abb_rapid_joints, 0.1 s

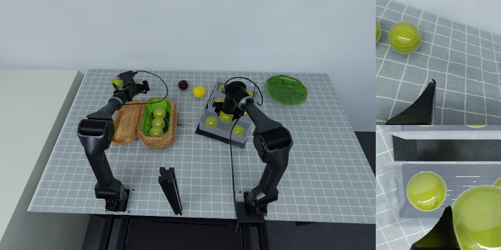R joints 18 107 -87 -3 70 38, 371 -183 140, 11 -3 -99, -33 -94 -1, 61. L joints -2 111 -77 -12 7 -6, 548 270 142, 79 -6 -61, 12 -96 25, 84. Camera -166 -21 934, 52 2 -86, 3 -100 -1
T_ROB_R: MoveAbsJ [17.8,107.0,-87.4,-2.8,70.2,38.1], vmax, fine, tool0;
T_ROB_R: g_MoveTo 61.3;
T_ROB_L: MoveAbsJ [-1.9,111.1,-77.3,-11.9,7.3,-6.3], vmax, fine, tool0;
T_ROB_L: g_MoveTo 84.3;

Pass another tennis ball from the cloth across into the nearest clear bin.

T_ROB_R: MoveAbsJ [17.7,107.2,-87.2,-3.6,70.6,38.2], vmax, fine, tool0;
T_ROB_R: g_MoveTo 30.2;
T_ROB_L: MoveAbsJ [-2.3,112.5,-78.8,11.0,5.9,-30.6], vmax, fine, tool0;
T_ROB_L: g_MoveTo 83.3;
